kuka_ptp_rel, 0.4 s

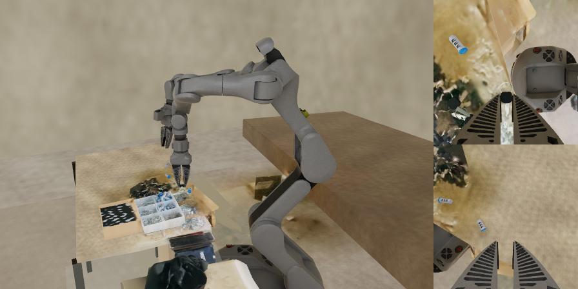R joints -6 -72 -48 -103 17 -71 59, 517 -402 104, 16 9 -98, 68 -73 5, 30. L joints -42 -3 120 -85 -82 60 -12, 394 -74 18, 0 0 -100, -100 5 0, 22. Base. Camera 225 1645 855, 0 -94 -34, -100 0 0

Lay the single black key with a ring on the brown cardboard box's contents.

R: GRIP(30.1)
L: PTP_REL {A1 -0.42, A2 -0.23, A3 0.49, A4 -0.02, A5 -0.60, A6 -0.35, A7 0.53}
L: GRIP(15.8)
SET_base({forward 0.0, left 0.0, turn_left -0.04})
